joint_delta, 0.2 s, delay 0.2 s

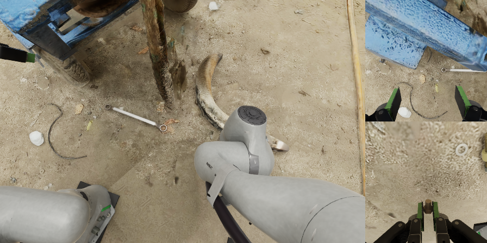R joints 28 -2 4 -154 14 138 31, 282 -98 72, -26 2 -96, -18 -98 3, 17. L joints 12 -50 24 -151 5 128 29, 348 521 391, 48 0 -88, 2 -100 1, 88. Camera 164 -6 838, 31 10 -95, 33 -95 0

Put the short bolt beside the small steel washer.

R448468453453525536534483 L500500500500500500500501
